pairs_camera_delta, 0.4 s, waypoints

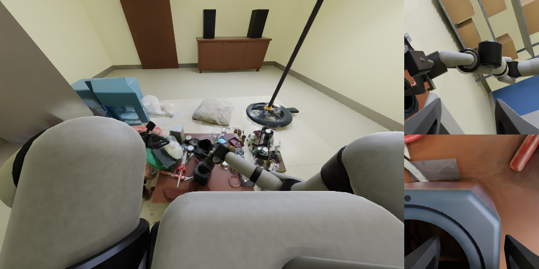R 17 207 720, -36 59 72, 46 -56 69, 49. L -188 36 587, 100 -1 -1, -1 -31 -95, 40. Base. Camera 737, 0 -70 -72

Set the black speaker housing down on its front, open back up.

R: position x=-3 y=-2 z=+1 rotation rx=+0.5 ry=-0.2 rz=+0.1 grip=+1 | L: position x=+0 y=+0 z=+0 rotation rx=+0.0 ry=+0.1 rz=+0.0 grip=-1 | base forward=+0 left=+0 turn_left=+0.0
